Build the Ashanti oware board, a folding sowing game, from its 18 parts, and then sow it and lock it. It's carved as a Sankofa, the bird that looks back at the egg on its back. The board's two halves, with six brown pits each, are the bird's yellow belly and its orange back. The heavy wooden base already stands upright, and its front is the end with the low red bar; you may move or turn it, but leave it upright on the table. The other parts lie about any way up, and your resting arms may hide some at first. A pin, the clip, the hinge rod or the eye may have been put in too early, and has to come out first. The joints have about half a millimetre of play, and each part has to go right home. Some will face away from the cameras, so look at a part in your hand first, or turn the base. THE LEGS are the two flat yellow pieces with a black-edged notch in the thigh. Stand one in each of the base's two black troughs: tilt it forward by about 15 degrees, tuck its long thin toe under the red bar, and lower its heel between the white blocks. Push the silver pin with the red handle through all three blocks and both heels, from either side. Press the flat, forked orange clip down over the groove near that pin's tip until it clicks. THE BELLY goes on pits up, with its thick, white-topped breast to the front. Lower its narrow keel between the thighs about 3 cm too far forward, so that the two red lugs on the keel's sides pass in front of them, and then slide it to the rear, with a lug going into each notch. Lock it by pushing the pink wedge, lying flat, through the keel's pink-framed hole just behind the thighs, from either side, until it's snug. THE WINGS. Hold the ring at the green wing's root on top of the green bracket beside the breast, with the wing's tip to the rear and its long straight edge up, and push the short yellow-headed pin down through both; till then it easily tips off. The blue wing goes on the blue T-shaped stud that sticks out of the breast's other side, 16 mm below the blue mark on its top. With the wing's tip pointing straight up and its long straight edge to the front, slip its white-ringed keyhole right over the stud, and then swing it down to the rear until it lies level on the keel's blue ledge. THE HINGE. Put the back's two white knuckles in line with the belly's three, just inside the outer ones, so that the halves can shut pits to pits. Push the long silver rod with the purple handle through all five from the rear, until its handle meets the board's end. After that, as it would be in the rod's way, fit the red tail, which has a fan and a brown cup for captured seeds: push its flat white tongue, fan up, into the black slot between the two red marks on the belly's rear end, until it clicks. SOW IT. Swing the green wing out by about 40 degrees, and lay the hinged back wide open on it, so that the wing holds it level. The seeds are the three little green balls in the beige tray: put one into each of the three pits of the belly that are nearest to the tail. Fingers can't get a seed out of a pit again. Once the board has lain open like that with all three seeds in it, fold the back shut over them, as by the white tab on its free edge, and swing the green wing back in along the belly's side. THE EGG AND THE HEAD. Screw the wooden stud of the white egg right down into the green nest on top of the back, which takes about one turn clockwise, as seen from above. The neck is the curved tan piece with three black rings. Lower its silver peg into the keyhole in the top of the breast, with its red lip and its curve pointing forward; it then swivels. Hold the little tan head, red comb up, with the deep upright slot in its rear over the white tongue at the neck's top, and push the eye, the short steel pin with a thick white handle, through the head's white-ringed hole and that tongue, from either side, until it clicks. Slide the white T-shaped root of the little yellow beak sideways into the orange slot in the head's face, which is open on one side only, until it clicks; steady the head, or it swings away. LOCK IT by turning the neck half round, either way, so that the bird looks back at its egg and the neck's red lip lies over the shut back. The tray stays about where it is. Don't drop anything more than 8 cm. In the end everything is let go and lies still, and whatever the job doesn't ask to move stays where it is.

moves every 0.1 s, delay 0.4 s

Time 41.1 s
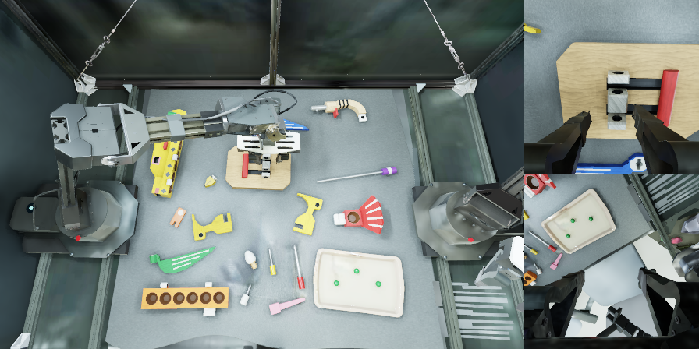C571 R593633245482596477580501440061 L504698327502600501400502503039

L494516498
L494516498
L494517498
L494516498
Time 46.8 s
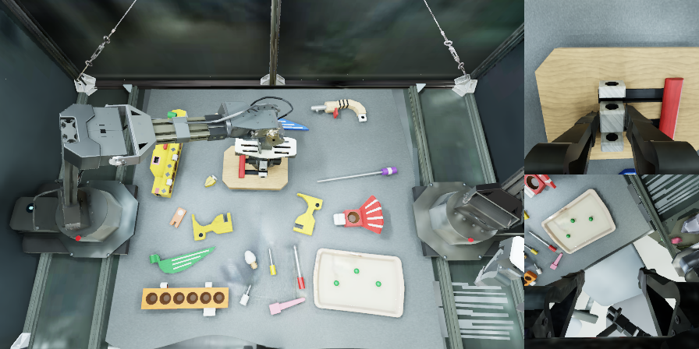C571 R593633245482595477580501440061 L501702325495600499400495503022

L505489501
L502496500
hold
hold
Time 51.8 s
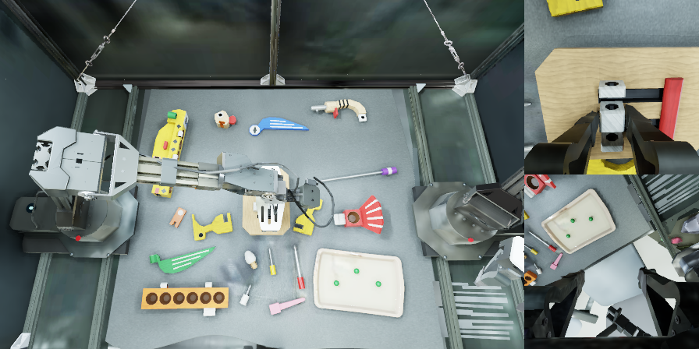C571 R593633245482595477580501440061 L503700295503600501500499600022

L496509499
L498504499
L499503500
L499503500
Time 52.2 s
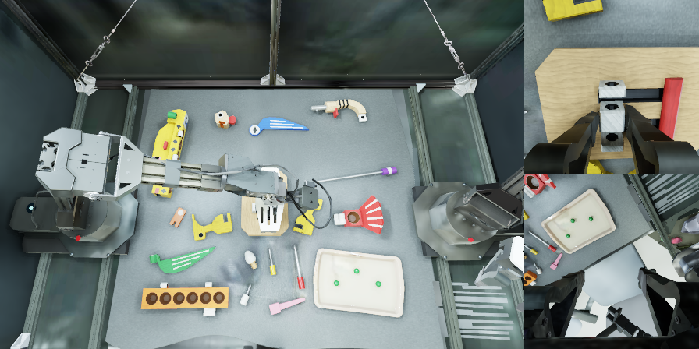C571 R593633245482595477580501440061 L501704295500600501501499600022

L499503500
L499502501
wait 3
L499501500500500501517
L499500500500500500517
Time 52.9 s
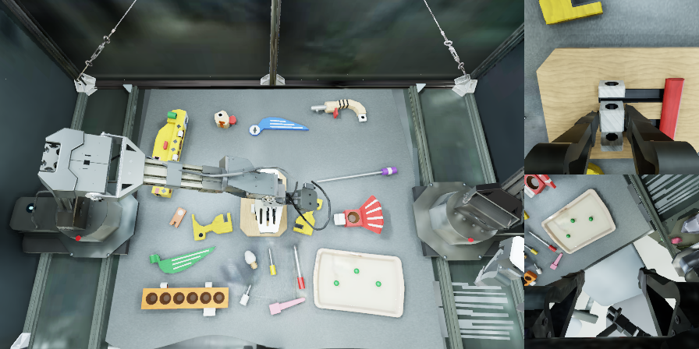C571 R593633245482595477580501440061 L501705295500600501501499600023

L500500500500499500514
hold
hold
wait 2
L500496500
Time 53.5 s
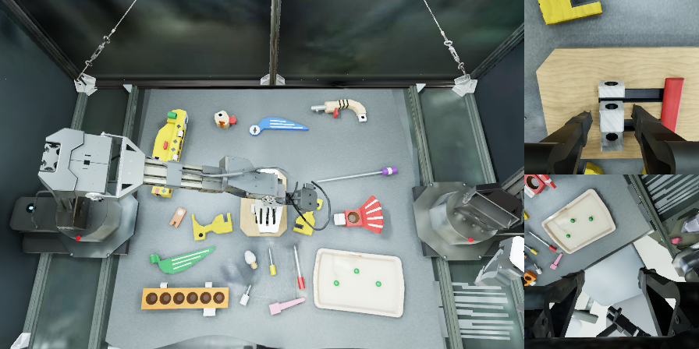C571 R593633245482595477580501440061 L501705295500600501502499600037

L499493500
L500486500
L501479499
L503475499
L504474500
L505480500
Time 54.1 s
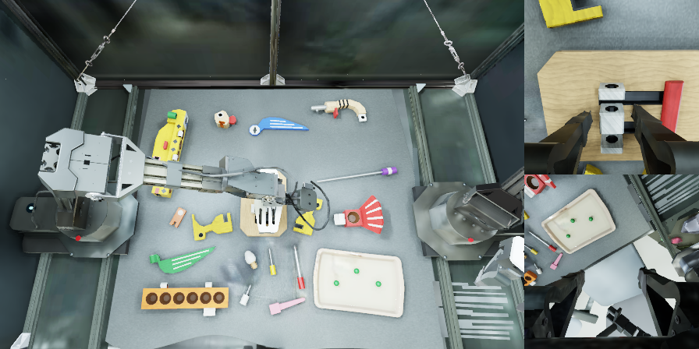C571 R593633245482595477580501440061 L500704295498600501501499600037

L505487500
L504491500
L504492500
L504492499
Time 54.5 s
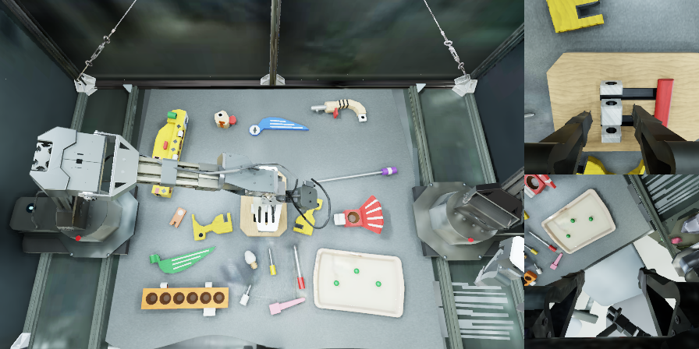C571 R593633245482595477580501440061 L500699295498600501501499600037

L504492500
L503494500
L502496500
L501498500
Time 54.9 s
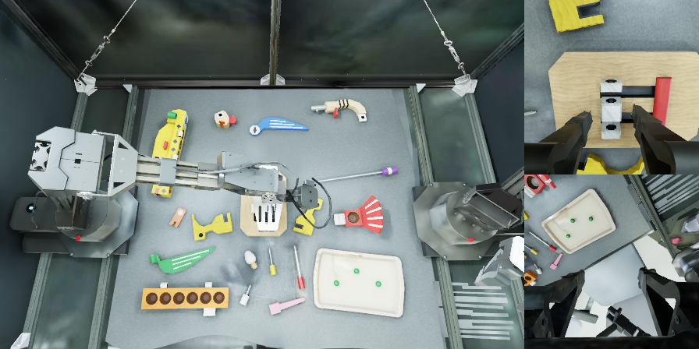C571 R593633245482595477580501440061 L500698295498600501501499600037

hold
hold
hold
L498495499500500501523
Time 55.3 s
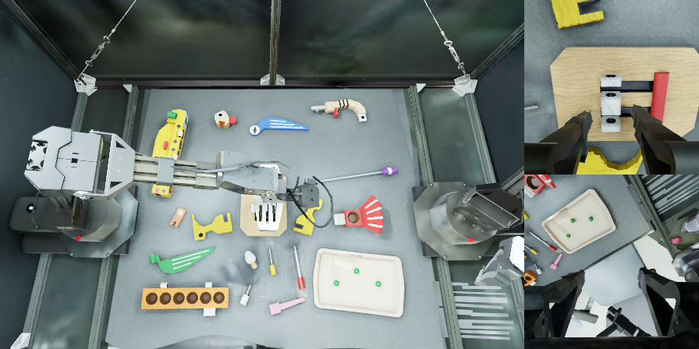C571 R593633245482595477580501440061 L501696295500600501501499600037

L496490498500499502523
L489488495500497504513
L481489493499496506500
L471494489499494509500
L463501487499493512500
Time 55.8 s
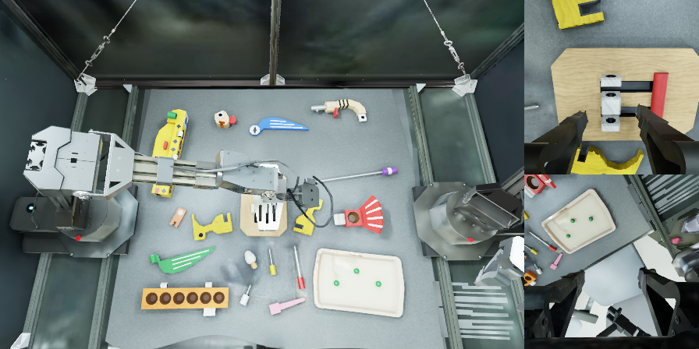C571 R593633245482595477580501440061 L500694295498600501500499600059

L458509487499492514500
L461512488499493513500
L471510492499495509500
L476511494500497507500
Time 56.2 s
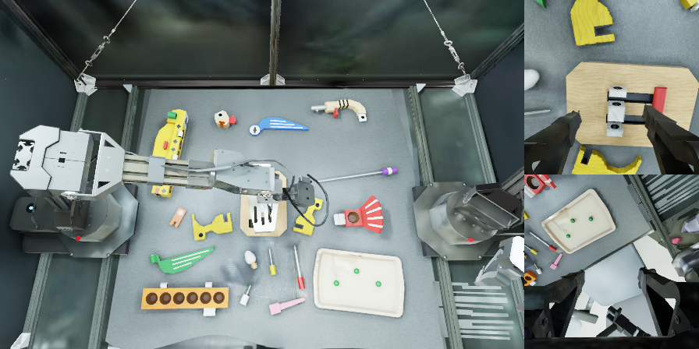C571 R593633245482595477580501440061 L493691292491600500492499600059

L478512494500497507500
L479513495500497507500
L484510497500498505500
L486511498500499504500
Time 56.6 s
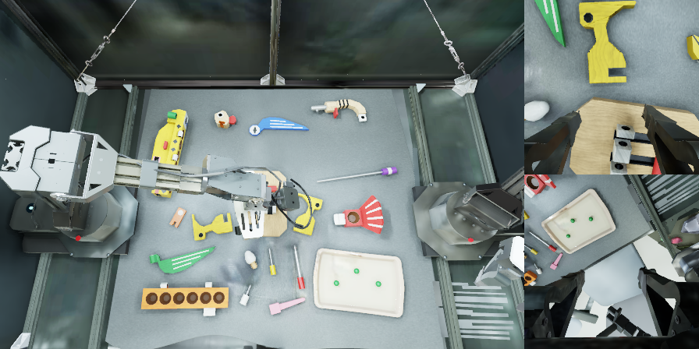C571 R593633245482595477580501440061 L483694289480598498485499599059

L488511498500499504500
L488511497500499504500
L488512497500499504500
L490510498500500504500
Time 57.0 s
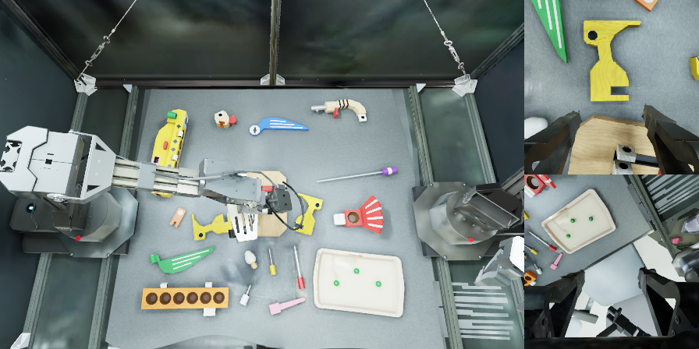C571 R593633245482595477580501440061 L479696288476597497482498598059

L490511499500500504500
L490512499500500503500
L491513499500500503500
L492511499500500503500
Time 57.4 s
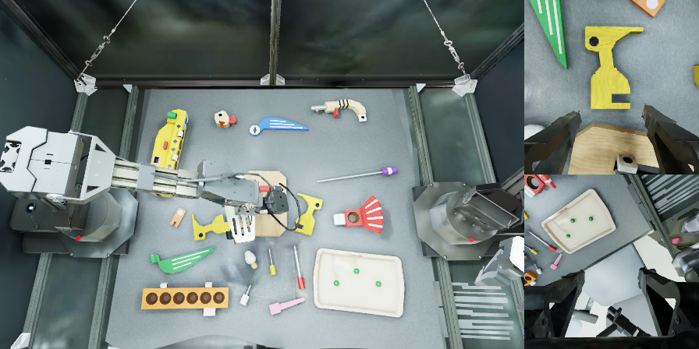C571 R593633245482595477580501440061 L478697287475597497481498598059

L492509499500500503500
L492508499500500504500
L493508499500500504500
L493508499500500503500
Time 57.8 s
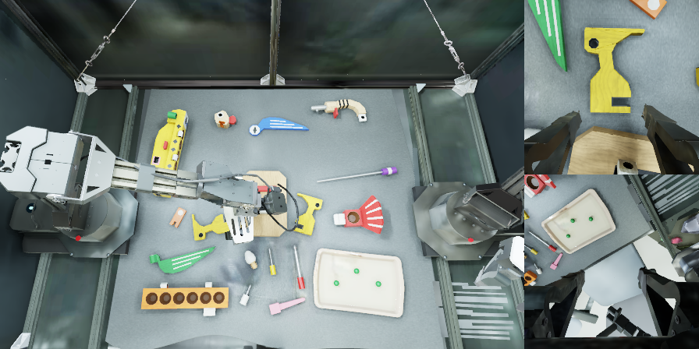C571 R593633245482595477580501440061 L477698287476597497481498598059

L493508499500500503500
L494507499500500503500
L496505500
L497504500
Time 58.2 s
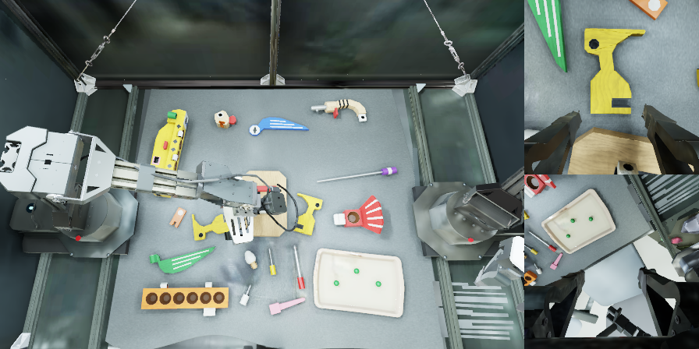C571 R593633245482595477580501440061 L477699287475597497481498598059

L499502500
hold
hold
hold
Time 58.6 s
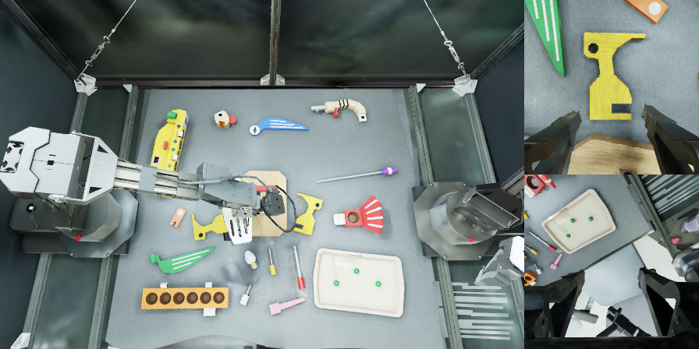C571 R593633245482595477580501440061 L475700287473596497481498598059

hold
L498505500
L497511500500501500500
L496513499
L497512499
L497509499
L498508500
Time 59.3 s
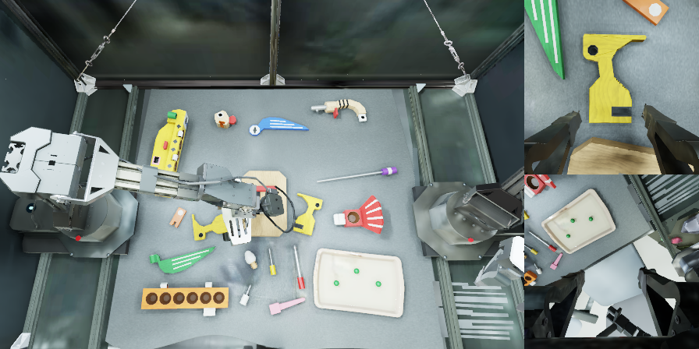C571 R593633245482595477580501440061 L474702287473596497481498598059

L498508500
L499506500
L498507500
L498507500
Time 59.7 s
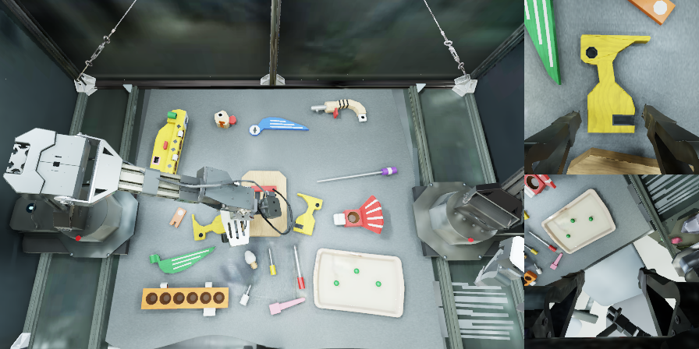C571 R593633245482595477580501440061 L473706286473596497481498598059

L498506500
L499503500
hold
hold
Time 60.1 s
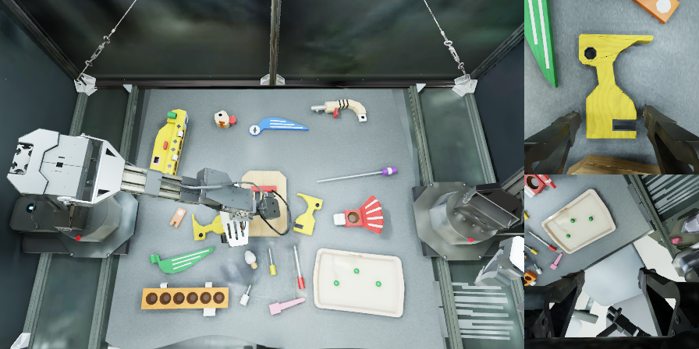C571 R593633245482595477580501440061 L473708286473596497481498598059

hold
L500500500500501500460
L500500500501501501460
L500500499500501501460
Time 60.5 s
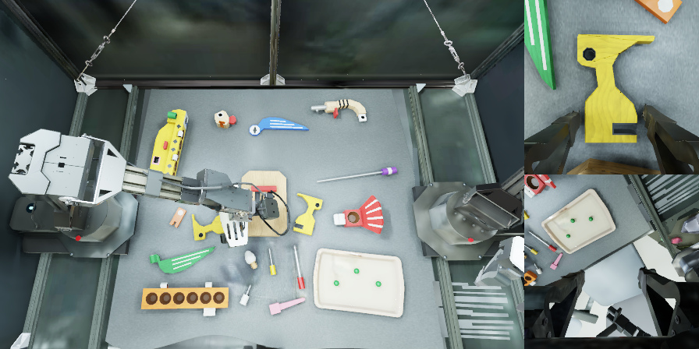C571 R593633245482595477580501440061 L472709286473596497481498598059

L501501500500501500460
L501500500500500500460
L501496500
L501491500
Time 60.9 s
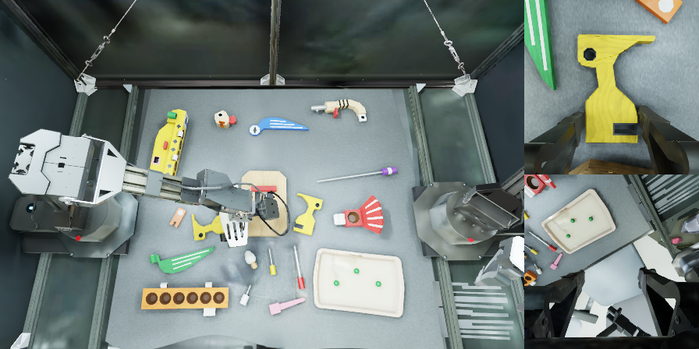C571 R593633245482595477580501440061 L472709286472596497481498598050

L501486500
L503482500
L505479500
L506477500500500497490
L506482500500500497490
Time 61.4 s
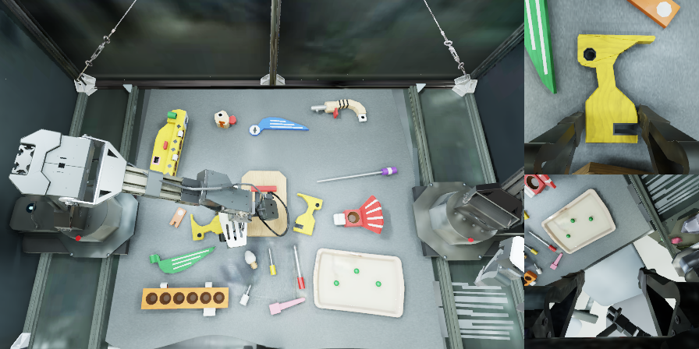C571 R593633245482595477580501440061 L471708286470595497482497598050

L505487501500500497490
L506490501500500497490
L506491500500499497490
L505492501500500497490
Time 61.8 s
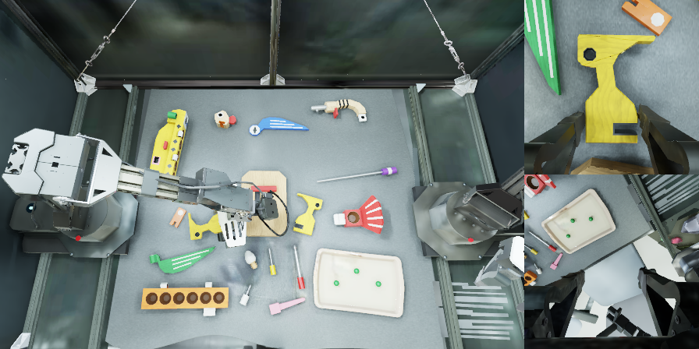C571 R593633245482595477580501440061 L471704286469595497482497598050

L506492500500500496490
L504494501
L503496500
L501498500
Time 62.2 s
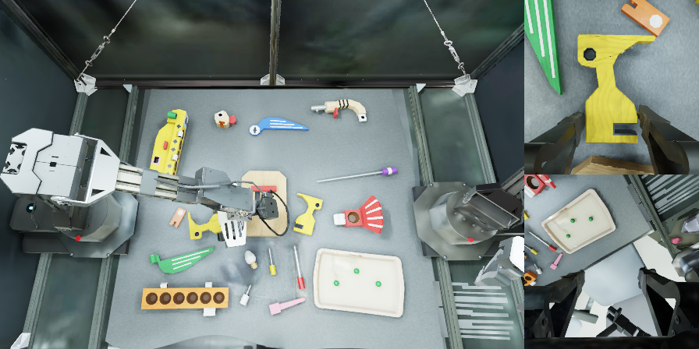C571 R593633245482595477580501440061 L471703286470595497482497598050

L501499500
hold
hold
hold
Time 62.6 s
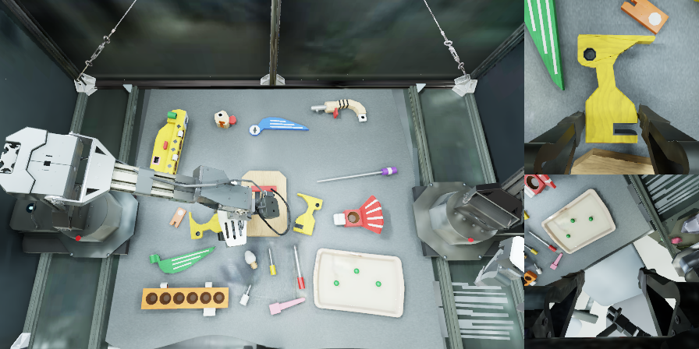C571 R593633245482595477580501440061 L472702286472596498482497598050

hold
L500495497498500500490
L499491494495501500490
L499489489491503499490
L498489486489503498490
L498490482485504497490
L496491480482504496490
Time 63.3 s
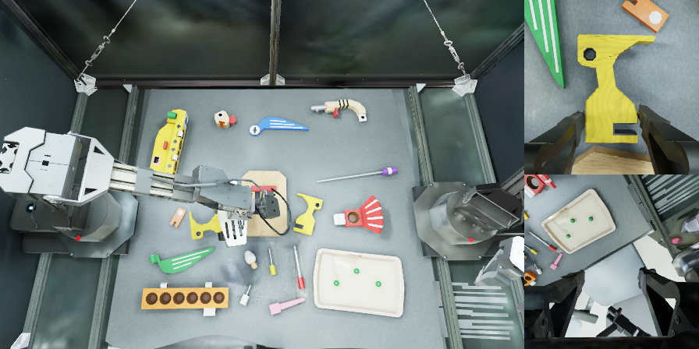C571 R593633245482595477580501440061 L472700284473596495484501599050

L495493478481504495490
L496493477480503494490
L498492477480503493490
L500491477480503492490
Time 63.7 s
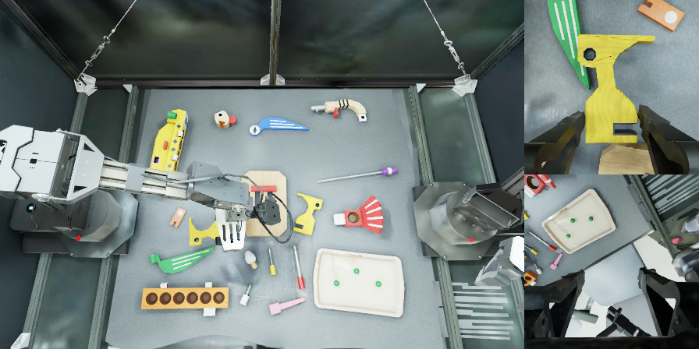C571 R593633245482595477580501440061 L473696278477595482490517598050

L502491478481502491490
L503490479481501490490
L505488480481500488490
L507487482482499487490
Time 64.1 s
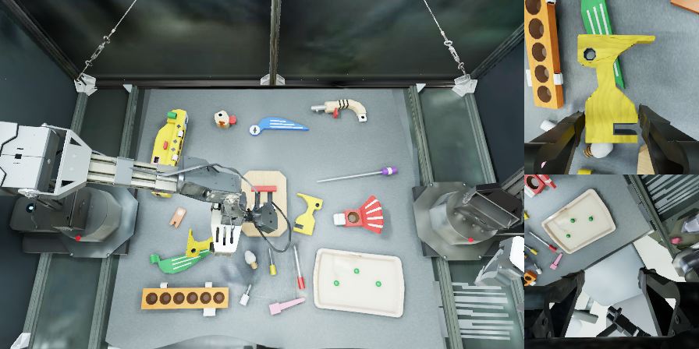C571 R593633245482595477580501440061 L473692270485591461500540592050

L509487485483498486490
L510486486483498486490
L512486489484497485490
L514485490485496484490
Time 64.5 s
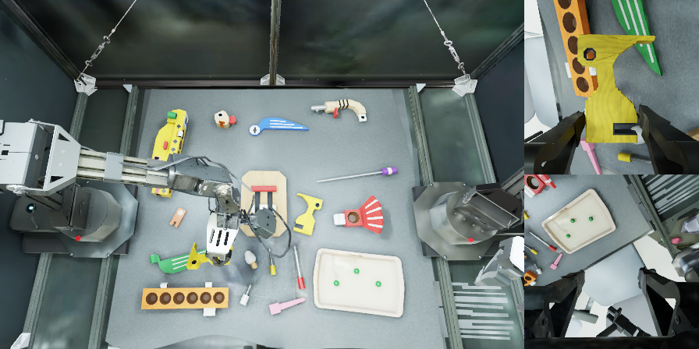C571 R593633245482595477580501440061 L476687262497582442511558581050

L515485494487494484490
L516484496488493484490
L517485501489491483490
L517485504490490483490
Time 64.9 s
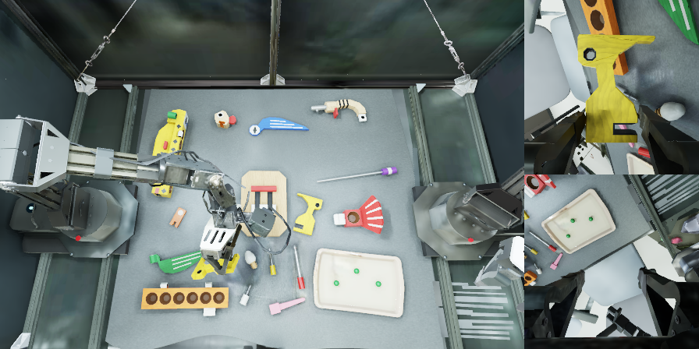C571 R593633245482595477580501440061 L481682258513569429524568570050

L517486508491489483490
L518486512492488483490
L518488516494487484490
L518490520496485484490
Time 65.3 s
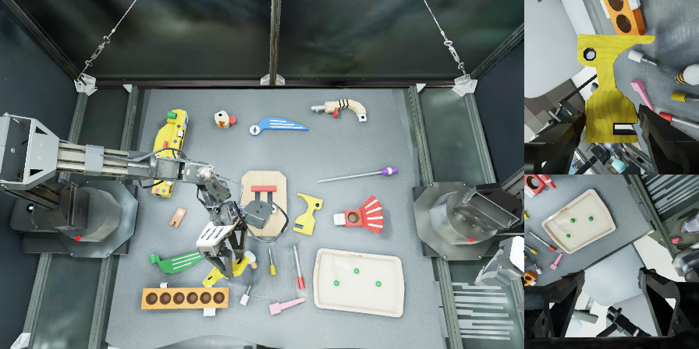C571 R593633245482595477580501440061 L487675256533554423535569564049

L517492523497484485490
L516493527498483486490
L514496531500482487490
L512499534501482488490
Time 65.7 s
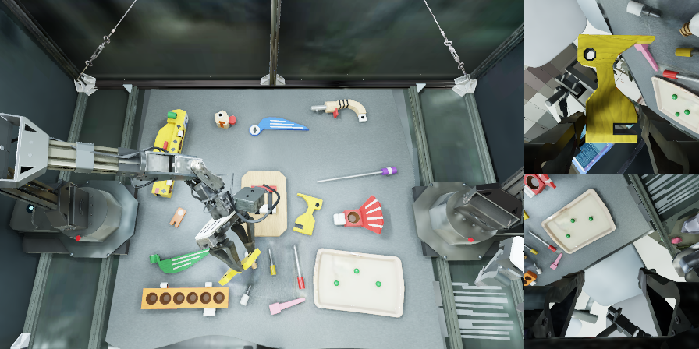C571 R593633245482595477580501440061 L494669261557538427543562566049

L510502537502481490490
L508505540503480491490
L504509543505479493490
L501511545505478494490
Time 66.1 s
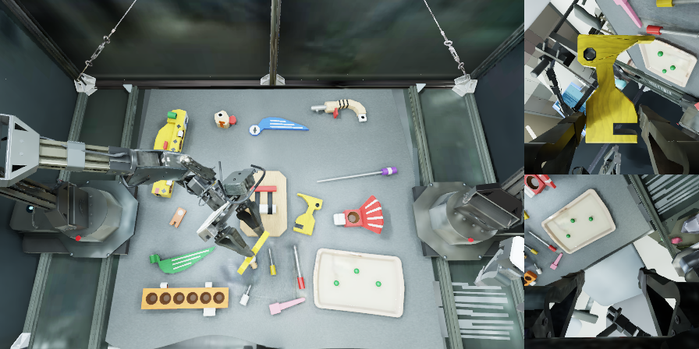C571 R593633245482595477580501440061 L499666270574528439541553574049

L497515544506479497490
L495518542506481499490
L492521538505483500490
L491522533504485501490
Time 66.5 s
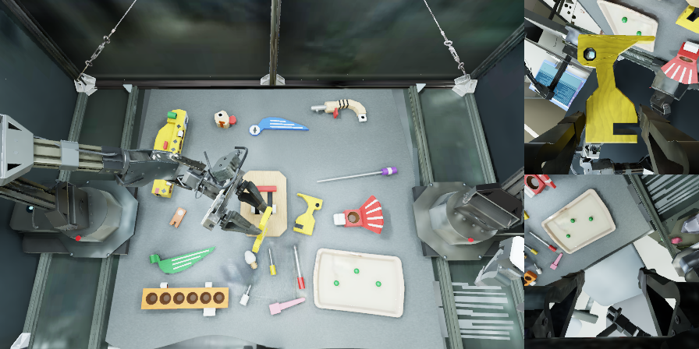C571 R593633245482595477580501440061 L502666283589522459529542586049

L493518522502490502490
L493519517501492503490
L492522516502493503490
L492524516502493504490
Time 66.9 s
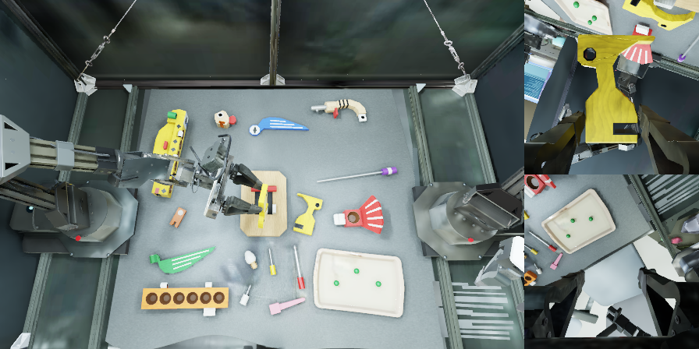C571 R593633245482595477580501440061 L500669296596521481512532594049

L494522512500495503490
L494521509499496503490
L495521506499497503490
L495519505500498503490
